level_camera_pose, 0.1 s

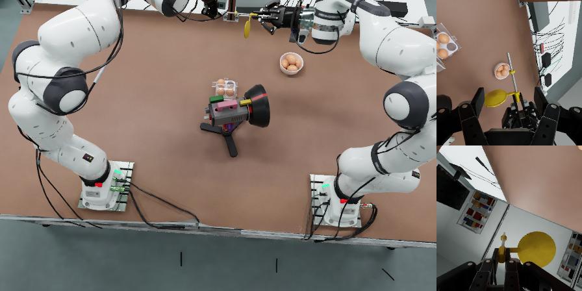R 156 849 872, -91 24 33, -21 42 -88, 15. L 28 787 858, 44 81 39, 37 -56 74, 72. Camera 1276, 1 93 36, 100 -1 0
R539712468409524533479542412015 L507697464544581539537444574072

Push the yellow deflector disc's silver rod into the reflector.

R548718463407524528487549414000 L505694462541583537547446569088
